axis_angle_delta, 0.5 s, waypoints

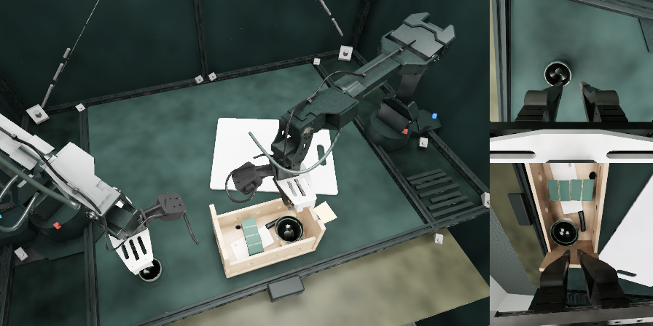R -190 -42 132, -16 0 -99, 99 -4 -16, 13. L -175 285 78, 0 -1 -100, 97 22 0, 27. Camera -461 150 705, 56 -19 -81, -31 -95 1

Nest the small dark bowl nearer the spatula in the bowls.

right position: 4.1 4.6 0.9; rotation: 0.63 0.42 0.65 31.8; gripper: 1.3
left rotation: 0.33 0.82 0.46 0.1
